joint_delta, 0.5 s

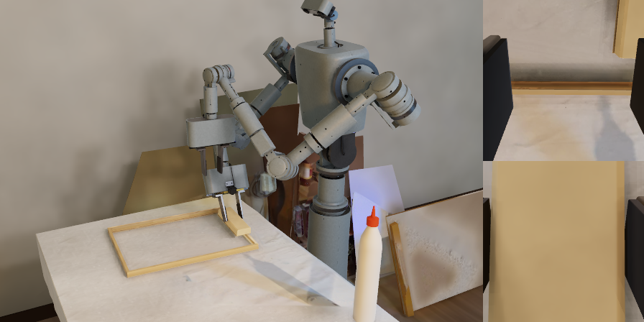R joints 143 -94 -133 -74 50 92 -43, 400 80 52, -3 46 -89, 100 6 0, 51. L joints -142 -105 133 -95 -31 135 22, 484 122 252, 0 1 -100, -100 -7 0, 46. Camera 945 1679 875, -32 -88 -34, -94 34 0

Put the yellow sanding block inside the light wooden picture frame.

R525495510547505485481459 L500500500500500500500499
